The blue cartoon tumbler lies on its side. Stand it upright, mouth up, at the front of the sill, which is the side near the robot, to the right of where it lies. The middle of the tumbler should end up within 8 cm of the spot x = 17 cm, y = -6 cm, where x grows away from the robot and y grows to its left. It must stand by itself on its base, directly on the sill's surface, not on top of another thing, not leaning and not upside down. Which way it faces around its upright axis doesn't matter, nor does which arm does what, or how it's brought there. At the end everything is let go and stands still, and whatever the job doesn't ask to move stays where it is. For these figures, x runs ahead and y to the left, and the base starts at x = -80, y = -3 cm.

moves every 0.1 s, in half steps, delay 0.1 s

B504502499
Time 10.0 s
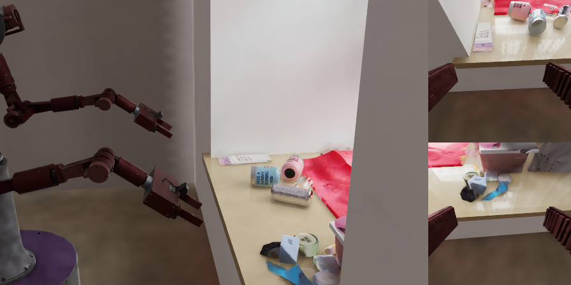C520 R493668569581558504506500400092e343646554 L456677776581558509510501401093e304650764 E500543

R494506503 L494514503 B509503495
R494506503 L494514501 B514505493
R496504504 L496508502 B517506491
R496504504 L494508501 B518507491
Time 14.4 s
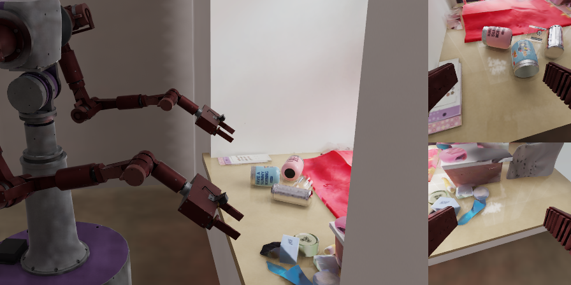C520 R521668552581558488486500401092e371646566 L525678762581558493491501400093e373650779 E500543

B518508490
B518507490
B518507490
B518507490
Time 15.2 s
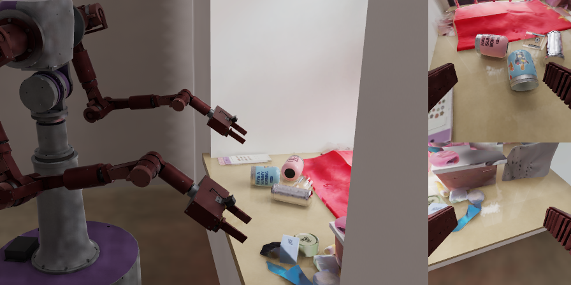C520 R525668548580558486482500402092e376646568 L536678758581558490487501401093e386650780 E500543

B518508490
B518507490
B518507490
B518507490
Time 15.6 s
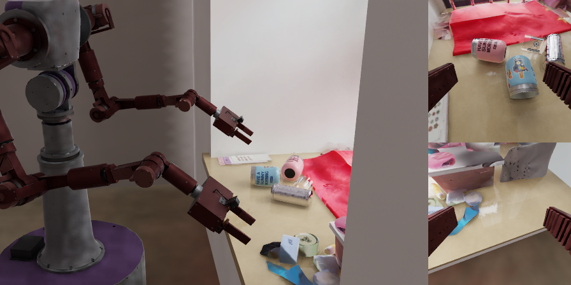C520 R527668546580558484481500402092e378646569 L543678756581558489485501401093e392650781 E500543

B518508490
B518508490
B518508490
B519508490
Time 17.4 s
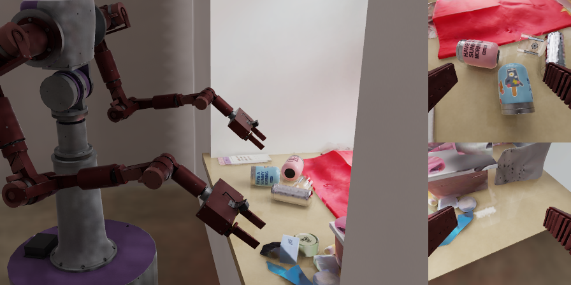C520 R533668541579558481476500403092e385646570 L554682747572569489484501401093e413649777 E500543

L485556466503492536500
L493554477503494528500
L503548485504496520500
L507532493502498510500
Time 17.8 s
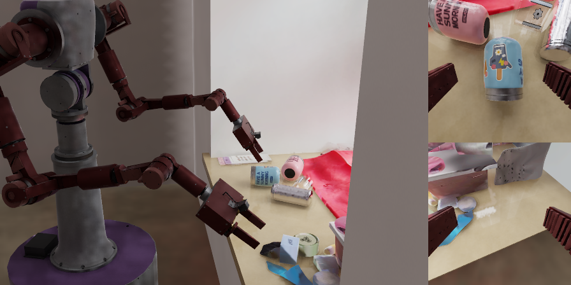C520 R533668541579558481476500403092e385646570 L551693741554584494489500401093e423647770 E500543

L505520497
L504506497
hold
hold
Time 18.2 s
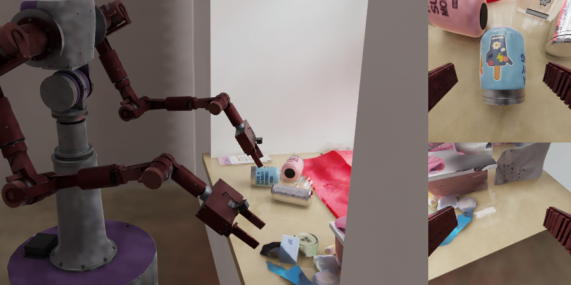C520 R533668541579558481476500403092e385646570 L552698740551586495490501401093e426646768 E500543

hold
L504508499
L505518497500500502500
L509528496
L513534495
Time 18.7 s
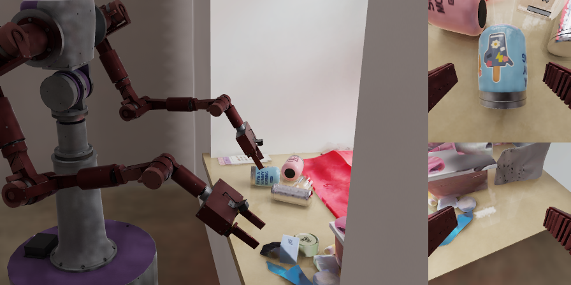C520 R533668541579558481476500403092e385646570 L553700740550586496490501401093e427645768 E500543

L513538495
L512540498
L510538498
L510534498
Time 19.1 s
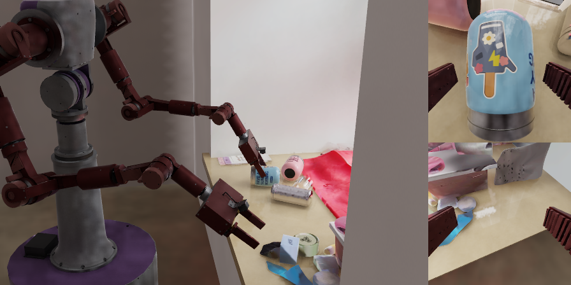C520 R533668541579558481476500403092e385646570 L555709739550586495489501401093e429645768 E500543

L508526498e514494507
L506520499e512496510
L506512499
L504508501
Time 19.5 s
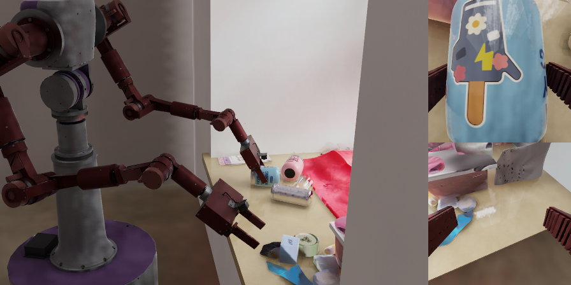C520 R533668541579558481476500403092e385646570 L557714738550586495489501401093e431644768 E500543

hold
hold
hold
hold
L500500498500500500460
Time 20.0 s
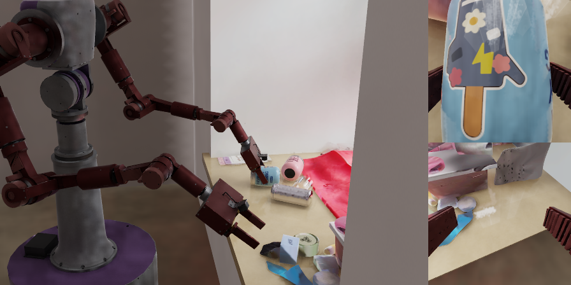C520 R533668541579558481476500403092e385646570 L557715738550586495489501401093e431644768 E500543

L500500500500500500460
L500500500500500500460
L500500500500500500460
L500500500500500500460
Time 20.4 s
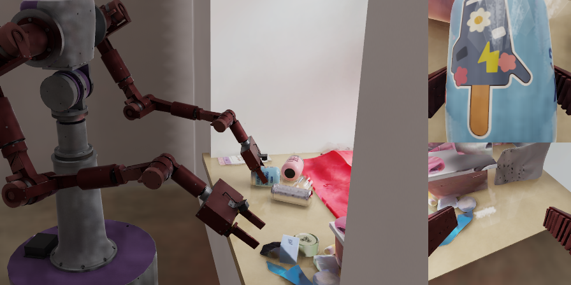C520 R533668541579558481476500403092e385646570 L557715738550586495489501401082e431644768 E500543

L500482500
L498466500
L494440491506510499490
L489416484513522495490
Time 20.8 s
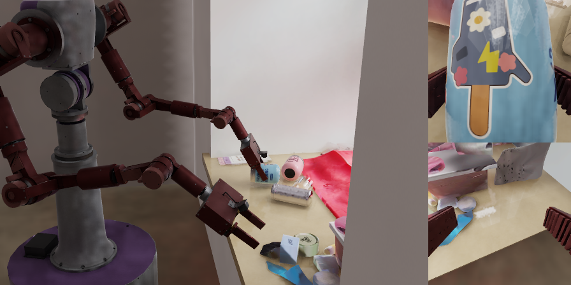C520 R533668541579558481476500403092e385646570 L556710738550587495488501401082e431644769 E500543

L487422476526542489490
L486436468538556484490
L485452464542560484490
L484466462544562485490
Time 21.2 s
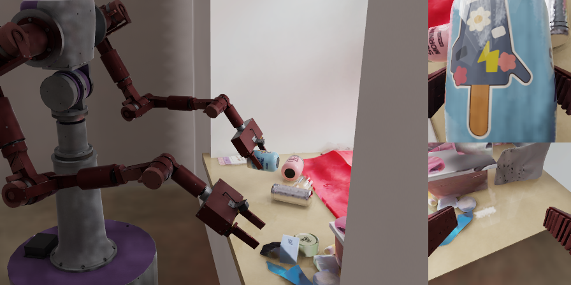C520 R533668541579558481476500403092e385646570 L554694731556583496457525413082e429644773 E500543

L484470458546560485490
L485476456548556484490
L486480450550556484490
L486484448548556484490
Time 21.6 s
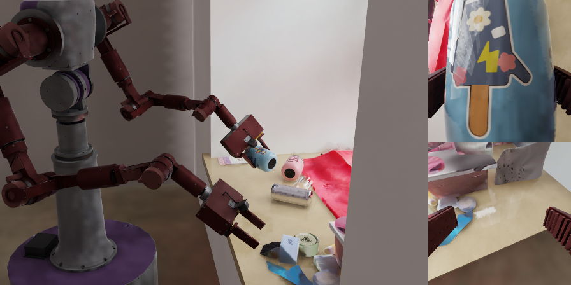C520 R533668541579558481476500403092e385646570 L550688722564577498431556455082e430643779 E500543

L486490442550556484490
L488494441552552486490
L488498441556550485490
L490502439556552485490
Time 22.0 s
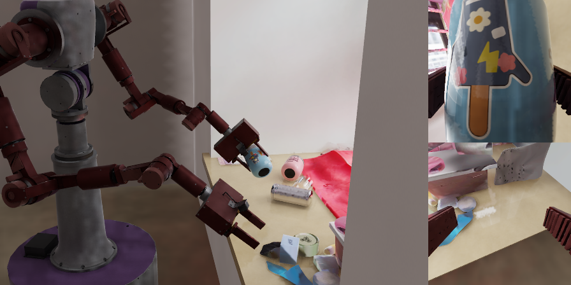C520 R533668541579558481476500403092e385646570 L547687709571570498431571512082e434641780 E500543

L494506440558550486490
L497510442558548486490
L497512444558546486490
L498518449558544486490
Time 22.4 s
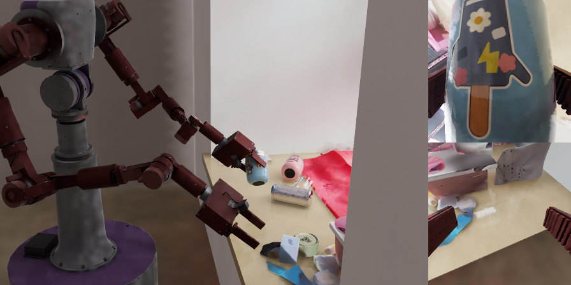C520 R533668541579558481476500403092e385646570 L545689697578563500452559565082e441637777 E500543

L500522449562544486490
L501526455564542485490
L504532456558538486490
L504540460553532490490
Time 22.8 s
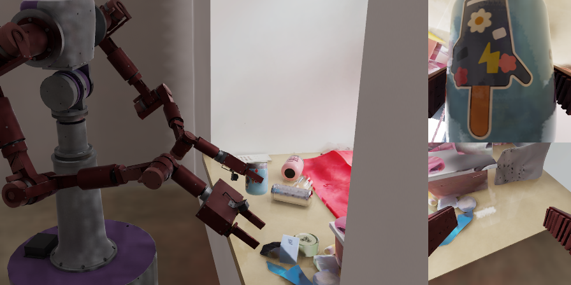C520 R533668541579558481476500403092e385646570 L545696686585553501488518598082e447634767 E500543

L503548473535520493490
L504548479518510497490
L502536489508504498490
L501520496
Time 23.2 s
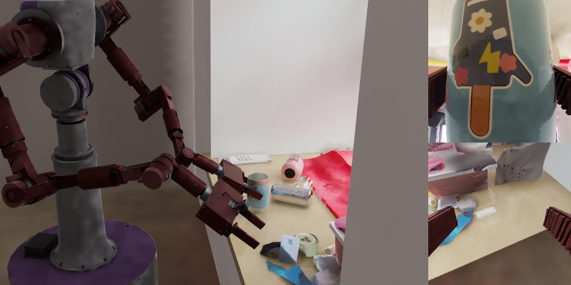C520 R533668541579558481476500403092e385646570 L546705681587550501498500600082e447633759 E500543

L500508498
hold
hold
hold
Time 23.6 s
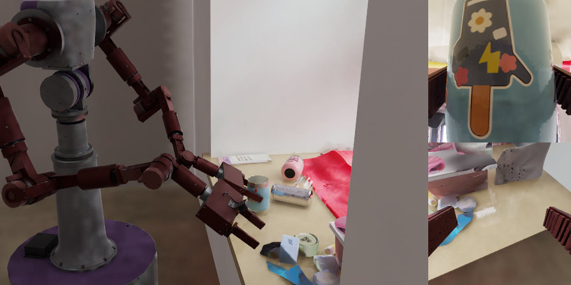C520 R533668541579558481476500403092e385646570 L546707681587549501499500600082e446633757 E500543

hold
L500504500
L500508500
L500510500
L500508500
L500504498
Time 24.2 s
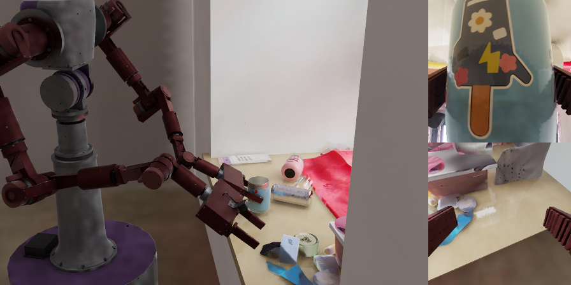C520 R533668541579558481476500403092e385646570 L546708681587549501499500600082e446633756 E500543

L500506498
L500508500
L500510500
L500510500
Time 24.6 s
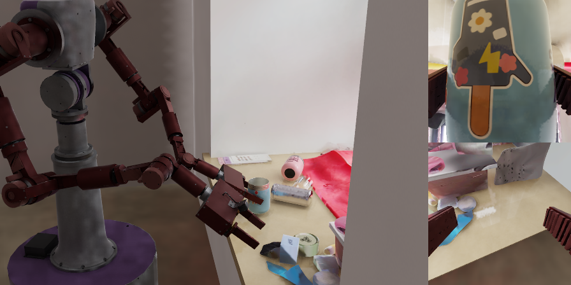C520 R533668541579558481476500403092e385646570 L547709681587549501499500600082e446633755 E500543

L500500500
L500500500
L498504500
L500500500
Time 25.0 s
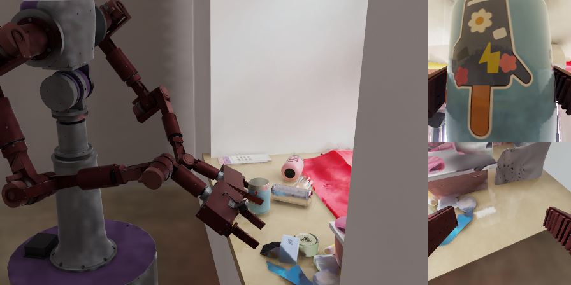C520 R533668541579558481476500403092e385646570 L547709680588548501499500600082e446633755 E500543

hold
L498500500500500500514
L498500500500500500511
L500500500500500500506
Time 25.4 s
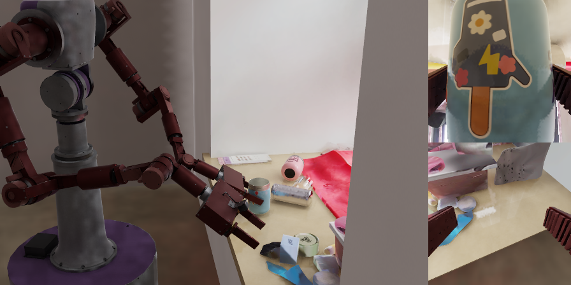C520 R533668541579558481476500403092e385646570 L546709680588548501499500600090e446633755 E500543

hold
hold
hold
L492496500
L486492501
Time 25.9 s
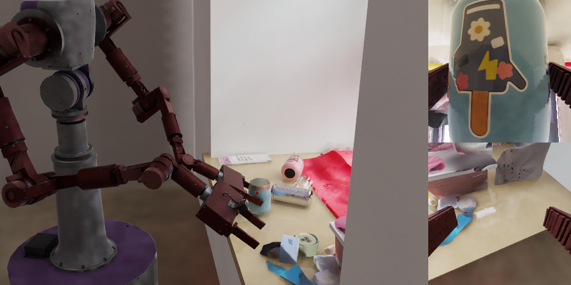C520 R533668541579558481476500403092e385646570 L546709680587549501499500600094e445633755 E500543

L469480500
L457468500
L449458498
L445450501
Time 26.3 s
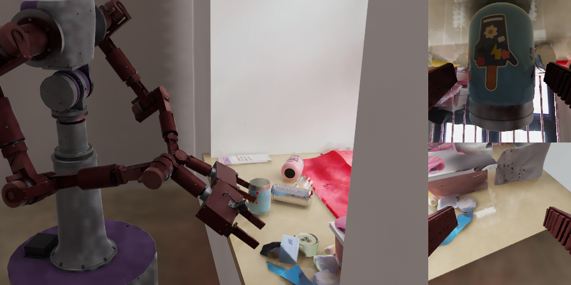C520 R533668541579558481476500403092e385646570 L538704680587549500499501600094e444634760 E500543

L447448500
L451448500
L467460500
L480476502
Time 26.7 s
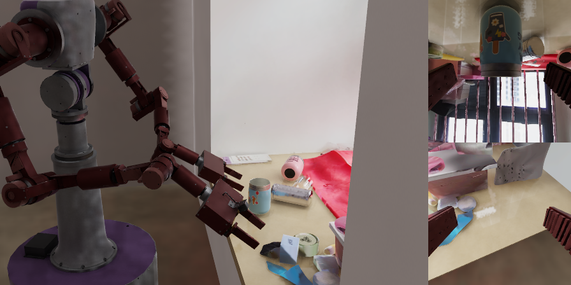C520 R533668541579558481476500403092e385646570 L528693679587549500499501600094e443636766 E500543

L490490502
L498496498
hold
hold
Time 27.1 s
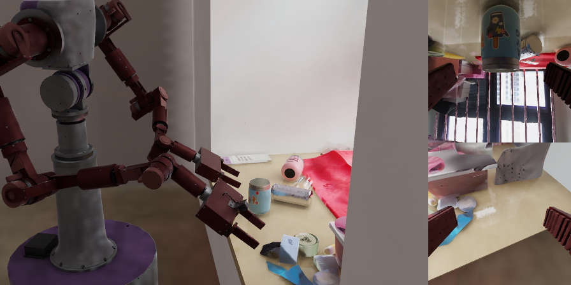C520 R533668541579558481476500403092e385646570 L526691680587549500499501600094e442637767 E500543

hold
hold
hold
hold
